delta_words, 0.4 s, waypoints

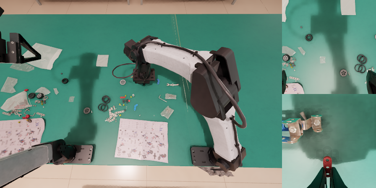R 9 529 287, 0 100 -1, 100 0 0, 8. L -348 242 224, 2 89 46, 100 0 -4, 98. Camera 556, -1 92 39, 100 1 0

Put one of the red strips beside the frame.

R left 2 up 12 away 13 tipaway 2 cw 1 tipleft 1 close 3 L right 0
